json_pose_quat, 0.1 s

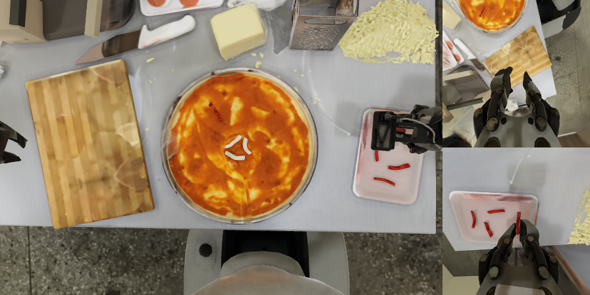R 333 -262 42, 2 34 -94, 100 -8 -1, 7. L 300 409 282, -15 -41 -90, -94 34 0, 20. Camera 302 11 833, -1 11 -99, 0 -99 -11
{"right": {"position": [0.333, -0.262, 0.042], "rotation": [0.122, -0.726, -0.666, -0.125], "gripper": 0.007}, "left": {"position": [0.300, 0.409, 0.282], "rotation": [0.184, 0.558, -0.798, 0.130], "gripper": 0.020}}

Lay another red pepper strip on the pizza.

{"right": {"position": [0.335, -0.263, 0.048], "rotation": [0.120, -0.724, -0.667, -0.128], "gripper": 0.000}, "left": {"rotation": [0.183, 0.559, -0.798, 0.130], "gripper": 0.021}}
